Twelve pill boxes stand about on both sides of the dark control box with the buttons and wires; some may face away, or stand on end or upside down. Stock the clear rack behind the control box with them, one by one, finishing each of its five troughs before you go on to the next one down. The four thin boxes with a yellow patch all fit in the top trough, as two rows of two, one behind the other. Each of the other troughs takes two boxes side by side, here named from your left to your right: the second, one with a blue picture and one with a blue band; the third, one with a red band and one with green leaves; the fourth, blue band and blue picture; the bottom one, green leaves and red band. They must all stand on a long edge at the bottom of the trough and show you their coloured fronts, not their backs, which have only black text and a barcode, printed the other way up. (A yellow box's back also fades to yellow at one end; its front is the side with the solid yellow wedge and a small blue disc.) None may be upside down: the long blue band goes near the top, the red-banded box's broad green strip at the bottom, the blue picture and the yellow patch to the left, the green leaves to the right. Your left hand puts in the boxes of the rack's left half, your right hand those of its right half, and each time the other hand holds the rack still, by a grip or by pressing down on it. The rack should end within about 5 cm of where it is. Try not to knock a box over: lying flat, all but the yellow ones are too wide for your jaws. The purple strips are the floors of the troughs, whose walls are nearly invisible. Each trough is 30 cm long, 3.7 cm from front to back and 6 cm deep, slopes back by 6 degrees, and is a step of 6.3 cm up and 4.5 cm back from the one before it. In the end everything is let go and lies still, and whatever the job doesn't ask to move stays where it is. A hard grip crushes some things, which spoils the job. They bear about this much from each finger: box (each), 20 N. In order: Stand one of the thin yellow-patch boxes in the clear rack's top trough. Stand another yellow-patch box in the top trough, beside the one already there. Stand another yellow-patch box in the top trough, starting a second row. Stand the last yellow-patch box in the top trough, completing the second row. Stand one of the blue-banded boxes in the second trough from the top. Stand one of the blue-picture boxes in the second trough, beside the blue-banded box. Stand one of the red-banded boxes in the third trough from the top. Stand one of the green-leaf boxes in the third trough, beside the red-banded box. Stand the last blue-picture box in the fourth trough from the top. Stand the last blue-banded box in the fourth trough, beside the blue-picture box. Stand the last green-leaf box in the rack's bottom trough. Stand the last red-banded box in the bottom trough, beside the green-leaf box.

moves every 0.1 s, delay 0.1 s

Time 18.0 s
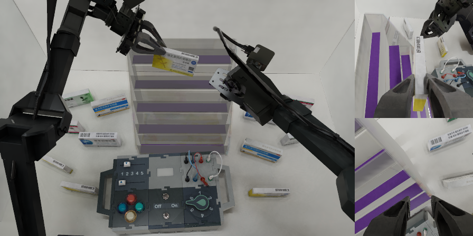C560 R537650354513592537583510445026 L489621371582554481484489402012

R502505508512481491500 L479487522505495492500
R501505508512480491500 L479487522505494492500
R501505509512480492500 L478488522506494492500
R500504506508486494500 L483493517504495495500
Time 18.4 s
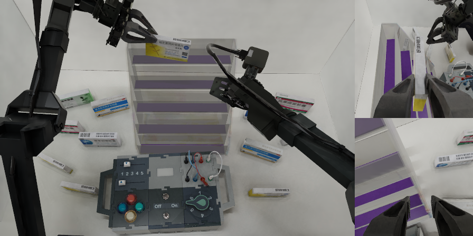C560 R538652356512585552593508465026 L484616377587548487487496401012

R501505506506488495500 L485496517503495495500
R502505506506488494500 L486497517503495495500
R503505507507488495500 L486498518504495495500
R504505506505491496500 L487499514503496497500
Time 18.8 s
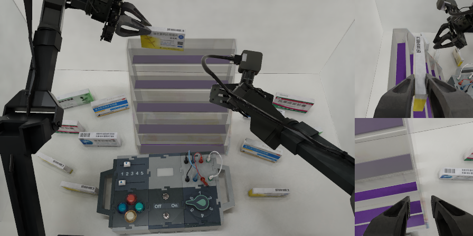C560 R537653358506579561598505483026 L480613382591542494492503400012

R504504506504493496500 L489502513502496498500
R504505505503494496500 L490504512502497498500
R504505505503494497500 L490504513503497498500
R504505505503494497500 L489504513502497498500
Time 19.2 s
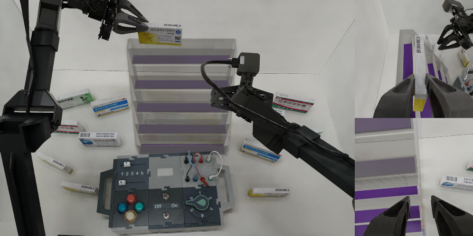C560 R537653359504576565600503491026 L478613384591540497494506400012

R504505505503494497500 L489504513502496498500
R504504504503495497500 L489504512502496498500
R504503503502497497500 L491504509501497498500
R504503502 L493504506
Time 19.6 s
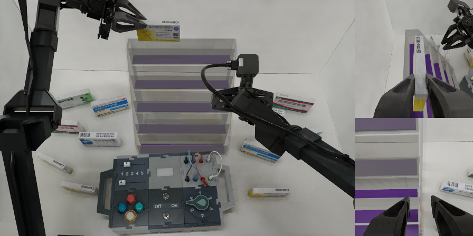C560 R537654360501573568600501498026 L477613387592538500496510401012

R504503502 L493505505
R504503502 L494505505
R503504502 L494504505
R503503501 L494504504
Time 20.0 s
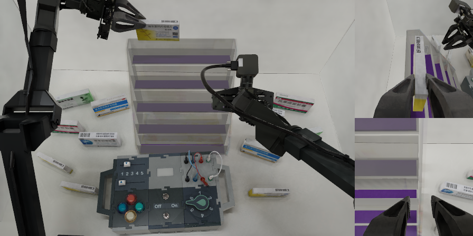C560 R537654360501572569600500499026 L476614388593538501497510401012

R502503501 L496503503
R501502501 L498501501
R501503500
R500503500
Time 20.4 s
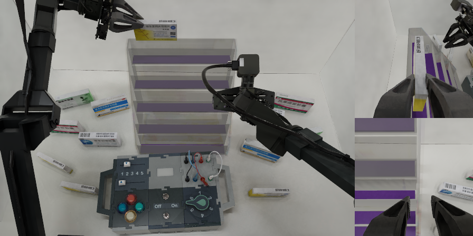C560 R538654361501572569600499499026 L475615389593537502498510401012

R500502500
hold
hold
hold
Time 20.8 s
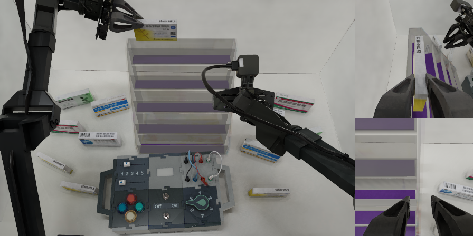C560 R538655361502573569600499499026 L475615389593537502498510401012

R499504504
R499509508501501501500
R499511513
R499510515
R500506513
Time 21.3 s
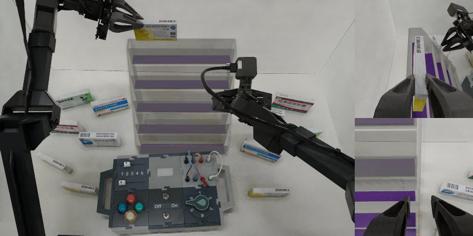C560 R538659363502573568600499498026 L475615389593537502498510401012

R499503512502500500495
R498502511502500500495
R499501510501500501495
R499501509
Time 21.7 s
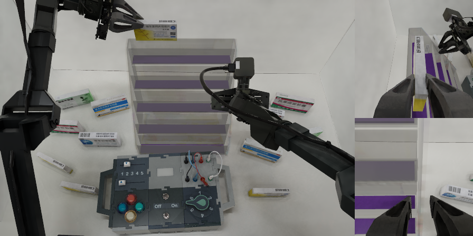C560 R538662366502573569600499498022 L475615389593537502498510401012

R499500509
R499498508
R498496506502500500495
R499494505502500500495
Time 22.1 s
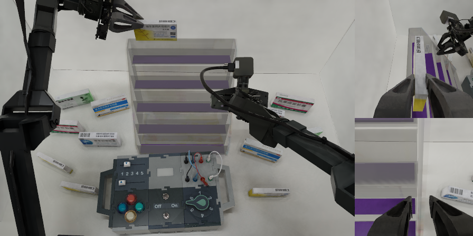C560 R538664367502573568600499498020 L475615389593537502498510401012

R499494504502500501490
R499494504502500501491
R498495503501500501493
R499495502501501501495
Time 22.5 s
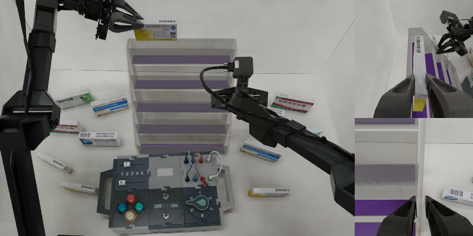C560 R538664368502572569600499499008 L475615389593537502498510400012

R500497501501501500495
R501498501
R501497501
R500498501
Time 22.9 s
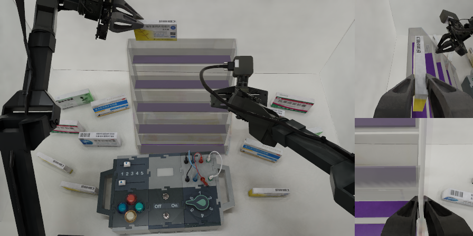C560 R538663368502572569600499498004 L475615389593537502498510400012

R500500500500500500505
R500503499
R500503499
R500503499
R499503498
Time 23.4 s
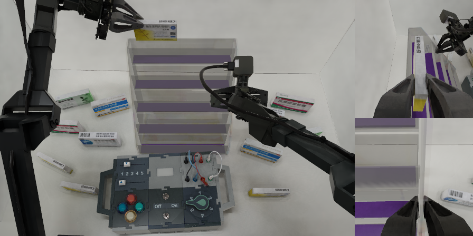C560 R538663368502572569600499498004 L475615389593537502498510400012

R499503498
R499503498
R499503498
R499502498
R499502498
R499503498
R499502498
hold
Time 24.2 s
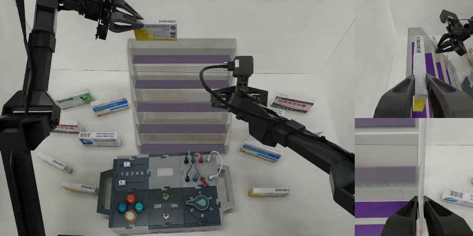C560 R538663368502572570600499498004 L475615389593537502498510400012

hold
R500502499
R500502499
R501502499
R501502499
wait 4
L499505501
L497511503499499500500
L496517505498499500500
